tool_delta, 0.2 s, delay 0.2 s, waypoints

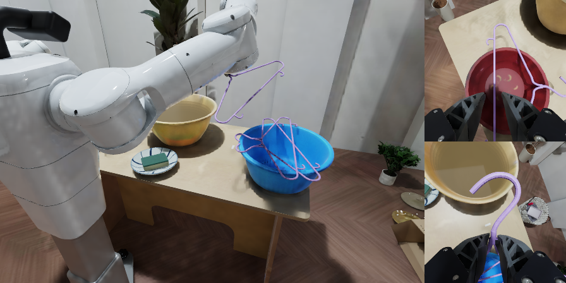R 68 250 945, -7 91 42, 63 -28 72, 14. L -654 417 1090, 30 91 29, 69 0 -72, 23. Camera 637, 0 51 86, 100 0 0

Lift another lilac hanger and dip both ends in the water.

R535504486494506500486 L500500500500500500501
